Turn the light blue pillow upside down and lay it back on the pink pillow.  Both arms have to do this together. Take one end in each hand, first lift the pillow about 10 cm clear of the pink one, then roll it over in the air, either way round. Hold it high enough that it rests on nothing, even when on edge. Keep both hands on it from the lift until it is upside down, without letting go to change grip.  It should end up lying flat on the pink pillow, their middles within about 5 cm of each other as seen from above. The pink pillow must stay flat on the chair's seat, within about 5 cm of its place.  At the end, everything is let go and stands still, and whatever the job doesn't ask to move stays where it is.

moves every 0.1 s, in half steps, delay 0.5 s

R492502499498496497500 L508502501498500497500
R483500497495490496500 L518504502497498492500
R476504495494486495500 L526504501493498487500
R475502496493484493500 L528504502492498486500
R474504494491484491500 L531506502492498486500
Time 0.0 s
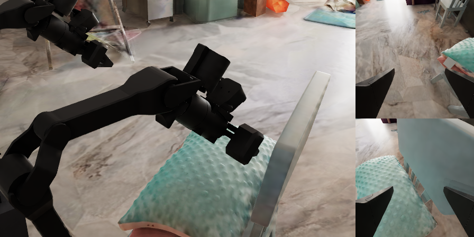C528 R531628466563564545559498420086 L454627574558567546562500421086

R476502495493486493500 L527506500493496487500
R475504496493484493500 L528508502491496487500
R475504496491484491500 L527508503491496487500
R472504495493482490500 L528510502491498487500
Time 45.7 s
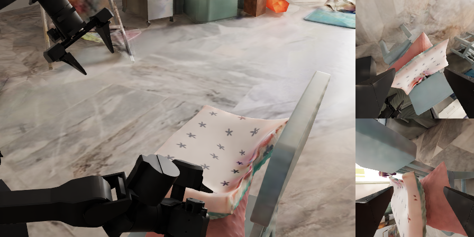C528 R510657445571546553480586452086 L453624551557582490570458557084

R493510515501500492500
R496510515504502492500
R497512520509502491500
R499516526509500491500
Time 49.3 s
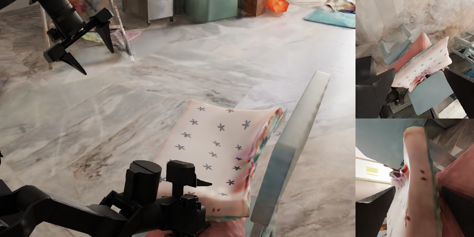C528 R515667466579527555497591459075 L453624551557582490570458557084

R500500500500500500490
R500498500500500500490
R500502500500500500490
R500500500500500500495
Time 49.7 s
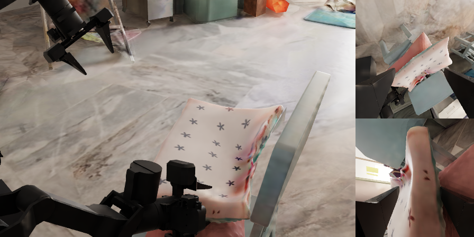C528 R515667467579527555497591459065 L453624551557582490570458557084

R500500500500500500495
R500500500500500500495
R500500500500500500505
hold
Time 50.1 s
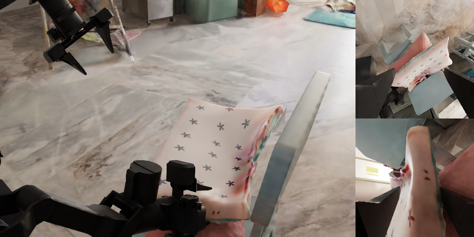C528 R515667467579527555497591459061 L453624551557582490570458557084

hold
R500494500
R499486498
R497482490500496500500
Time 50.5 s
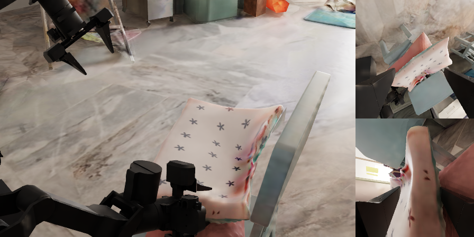C528 R515667467579528555497591459062 L453624551557582490570458557084

R497480482500492500500
R496484478502490499500
R495490476502490499500
R494498477502490499500
R495504479500492500500
R497510485500494500500
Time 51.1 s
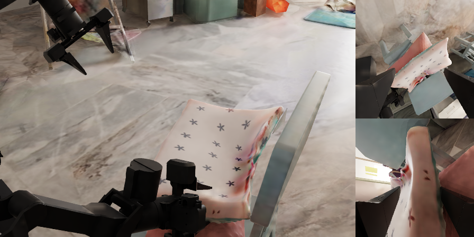C528 R515665464577529556497591458062 L453624551557582490570458557084

R497516490
R499514496502498499500
R500512497500498500504
R499506498500498500525
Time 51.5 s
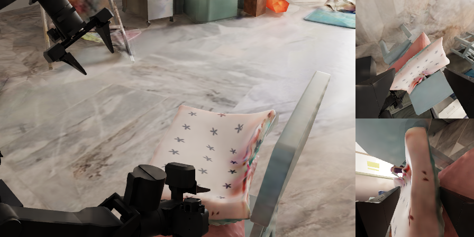C528 R514665460573528562500591459062 L453624551557582490570458557084

R500504497500500500525
R500504500498500501515
hold
hold
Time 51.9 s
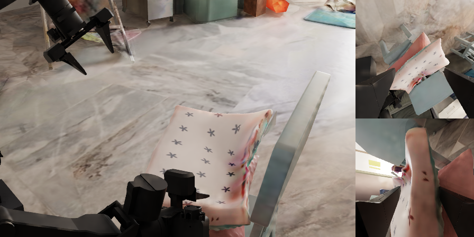C528 R514666459572527564501592460061 L453624551557582490570458557084

hold
hold
R493502490500502500500
R488500479500504500500
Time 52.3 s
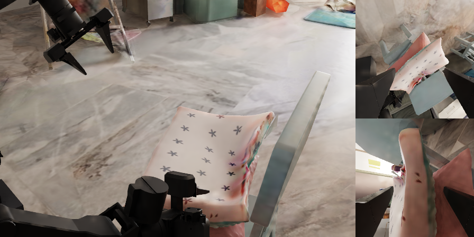C528 R513667459572527564501592460086 L453624551557582490570458557084

R488502479
R486498481500504500500
R485498479500506500500
R484498477500506500500
R486498478500506500500
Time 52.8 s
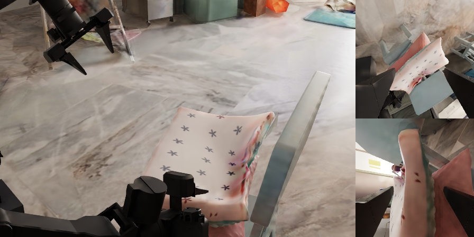C528 R512667457573527563500592460086 L453624551557582490570458557084

R486498481500504500500
R491498487
R491496491498504504500
R490492490496504505500
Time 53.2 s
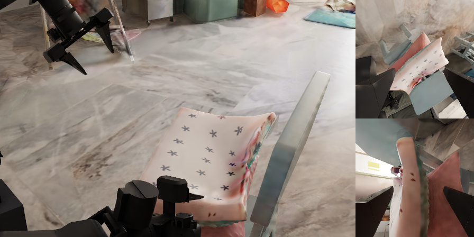C528 R510667453575528560499591459086 L453624551557582490570458557084

R492490486497504507500
R493492487499504506500
R491490491498502504500
R494494492498502504500
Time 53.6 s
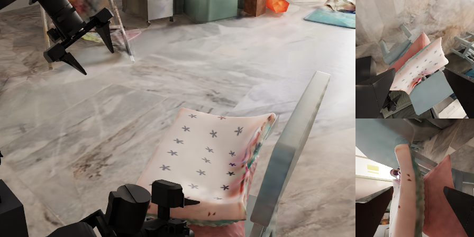C528 R507666450576529559497591459086 L453624551557582490570458557084

R494494492498502504500
R494494492
R494494495500502503500
R495494494500502503500
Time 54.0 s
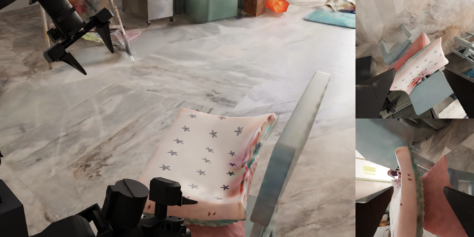C528 R506665448576533556492590457086 L453624551557582490570458557084

R496494498
R496486495497502507500
R495474496495502511500
R498480494497502507500
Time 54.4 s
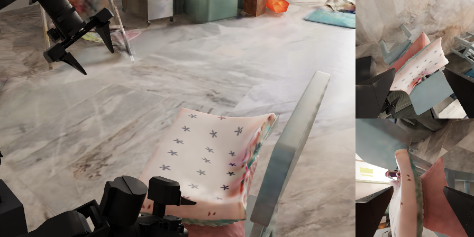C528 R504664446576535554490590457086 L453624551557582490570458557084

R499492498
hold
hold
hold
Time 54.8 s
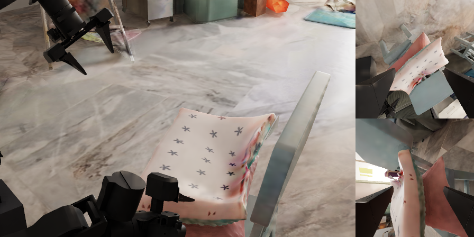C528 R503660445576539553486588455086 L453624551557582490570458557084

hold
hold
hold
hold
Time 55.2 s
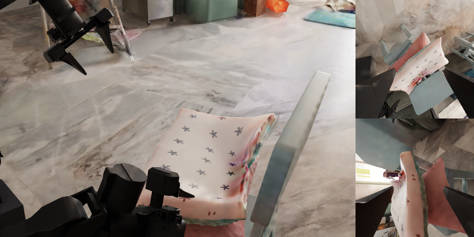C528 R503659445575540553485588455086 L453624551557582490570458557084

hold
hold
hold
hold
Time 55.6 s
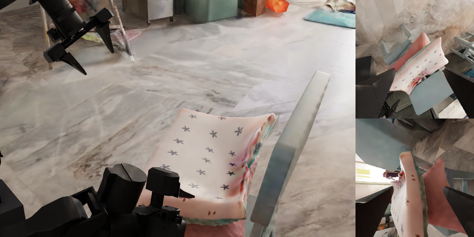C528 R503659445575540552485588455086 L453624551557582490570458557084

hold
hold
hold
hold
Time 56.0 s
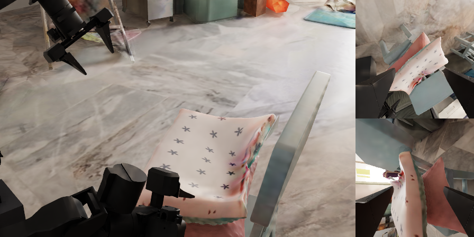C528 R503659445575540552485588455086 L453624551557582490570458557084

done
